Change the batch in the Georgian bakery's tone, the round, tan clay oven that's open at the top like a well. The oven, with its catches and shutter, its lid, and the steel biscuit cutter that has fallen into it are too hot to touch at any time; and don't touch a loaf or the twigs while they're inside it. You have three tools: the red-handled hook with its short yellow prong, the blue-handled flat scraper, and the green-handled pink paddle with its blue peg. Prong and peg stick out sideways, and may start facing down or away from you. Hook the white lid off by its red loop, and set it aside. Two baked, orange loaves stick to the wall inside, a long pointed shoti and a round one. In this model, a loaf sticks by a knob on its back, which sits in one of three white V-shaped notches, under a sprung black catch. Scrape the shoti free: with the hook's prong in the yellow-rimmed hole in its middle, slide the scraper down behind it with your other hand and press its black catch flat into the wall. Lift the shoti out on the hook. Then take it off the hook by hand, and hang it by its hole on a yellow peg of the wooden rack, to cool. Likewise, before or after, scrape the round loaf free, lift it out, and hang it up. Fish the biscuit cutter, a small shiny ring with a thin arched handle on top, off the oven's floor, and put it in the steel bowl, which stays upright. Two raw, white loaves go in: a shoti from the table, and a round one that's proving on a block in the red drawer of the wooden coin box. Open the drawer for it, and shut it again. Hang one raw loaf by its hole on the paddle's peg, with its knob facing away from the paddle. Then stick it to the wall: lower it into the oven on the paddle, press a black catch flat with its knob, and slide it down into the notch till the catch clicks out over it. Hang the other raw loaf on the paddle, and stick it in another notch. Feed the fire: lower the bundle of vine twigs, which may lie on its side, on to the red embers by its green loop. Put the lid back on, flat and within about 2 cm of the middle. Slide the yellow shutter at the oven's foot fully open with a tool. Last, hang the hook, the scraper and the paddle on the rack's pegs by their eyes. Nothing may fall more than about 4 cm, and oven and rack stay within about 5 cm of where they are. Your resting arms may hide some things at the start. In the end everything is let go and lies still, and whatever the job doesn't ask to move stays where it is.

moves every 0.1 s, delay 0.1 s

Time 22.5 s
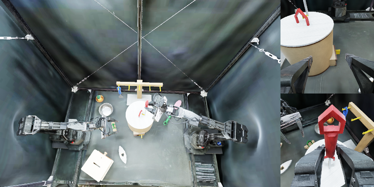C565 R513716330421546540544499590017 L470761310596527508507504400062

R488494504
R485495505
R485496505
R490492503
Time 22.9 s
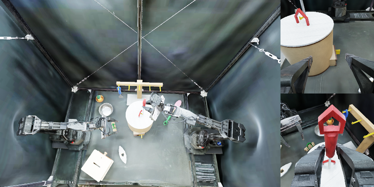C565 R508715332421546539544500590017 L470761310596527508507504400062

R496488502
R499484500
R501482500
R501478500
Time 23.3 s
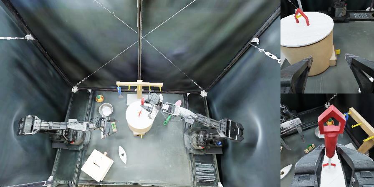C565 R507711332421546540544500590017 L470761310596527508507504400062

R501476499
R501474500
R501470500
R501477499
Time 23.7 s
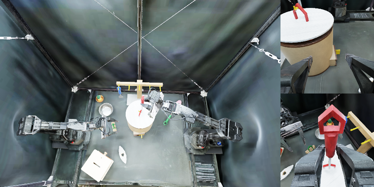C565 R507704332421547539544500590017 L470761310596527508507504400062

R502486500
R502495499
R502498499
R502498498
